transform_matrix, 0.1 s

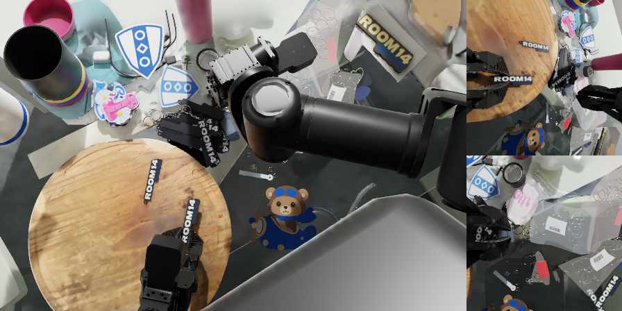R 370 -127 44, 0 0 -100, -100 1 0, 12. L 224 68 50, 47 -40 -78, -65 -76 0, 13. Camera 158 5 972, 16 -9 -98, -49 -87 0
right matrix: -0.012 -1.000 0.000 0.370 -1.000 0.012 0.000 -0.127 0.000 0.000 -1.000 0.044; gripper: 0.012
left matrix: 0.595 -0.651 0.471 0.224 -0.512 -0.759 -0.402 0.068 0.620 -0.002 -0.785 0.050; gripper: 0.013

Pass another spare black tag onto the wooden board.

right matrix: -0.011 -1.000 -0.001 0.371 -1.000 0.011 0.000 -0.126 0.000 0.001 -1.000 0.040; gripper: 0.011
left matrix: 0.598 -0.651 0.468 0.223 -0.514 -0.759 -0.400 0.073 0.616 -0.001 -0.788 0.038; gripper: 0.000
